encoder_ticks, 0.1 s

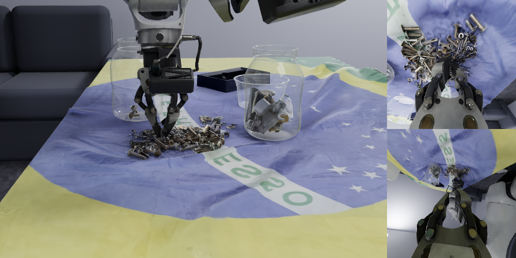R joints 45 -44 -69 -83 123 44 36, 447 -256 243, 4 61 -79, -95 -22 -21, 14. L joints 25 -73 0 -77 38 -24 -59, 374 18 17, 1 -18 -98, -100 -3 0, 0. Camera 371 -774 266, 7 95 -29, 100 -7 0
2556,1549,1261,1100,3452,2551,2454,14,2330,1221,2054,1173,2485,1778,1375,0

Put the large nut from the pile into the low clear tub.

2556,1549,1261,1100,3452,2551,2454,15,2336,1238,2057,1148,2487,1788,1370,0
